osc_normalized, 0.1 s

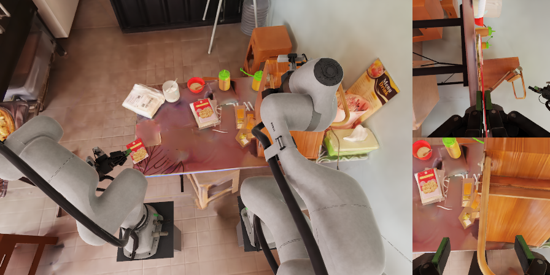R 344 -325 410, 49 1 -87, 1 -100 0, 85. L 356 367 5, 52 -85 3, -1 3 100, 2. Camera -182 -32 1103, 47 -1 -88, -7 -100 -2

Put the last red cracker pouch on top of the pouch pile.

[0.000, 0.000, 0.000, 0.000, 0.000, 0.000, -1.00, 0.000, 0.000, 0.000, 0.003, -0.003, 0.001, 1.00]
